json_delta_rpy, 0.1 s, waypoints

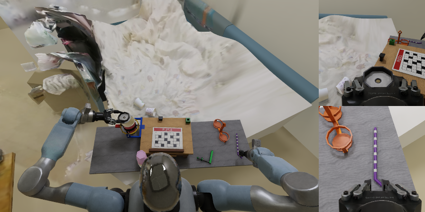R 274 -541 132, 37 -9 -93, -22 -98 1, 22. L 498 218 319, 21 -85 -48, -96 -28 7, 68. Camera -92 0 1296, 56 -2 -83, -5 -100 -2

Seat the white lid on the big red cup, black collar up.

{"right": {"position": {"x": -0.1, "y": 0.2, "z": 0.2}, "rotation": {"roll": -0.1, "pitch": 0.0, "yaw": -0.1}, "grip": 0.22}, "left": {"position": {"x": -10.2, "y": -20.9, "z": -7.6}, "rotation": {"roll": 0.4, "pitch": -0.3, "yaw": 1.5}, "grip": 0.26}}
